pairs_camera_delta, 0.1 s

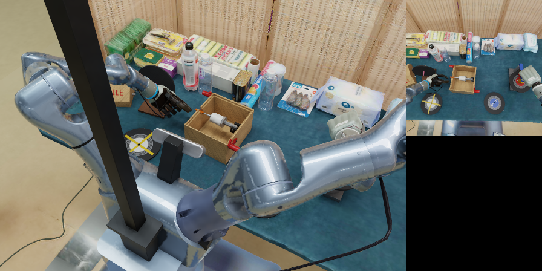R 400 32 985, 18 65 74, -4 -75 66, 48, tips -20 91 124, -36 129 142, -40 79 99, -55 78 85, -68 79 71. L -51 -89 1214, 91 42 -2, 6 -8 99, 50, tips -4 91 127, 12 130 149, 17 79 86, 33 80 75, 51 81 70. Camera 963, 0 -65 -76

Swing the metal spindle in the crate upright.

R: position x=+0 y=+0 z=+0 grip=-3 index index_x=+0 index_y=+0 index_z=+0 | L: position x=-1 y=+1 z=+1 rotation rx=+0.0 ry=-0.1 rz=+0.0 grip=+7
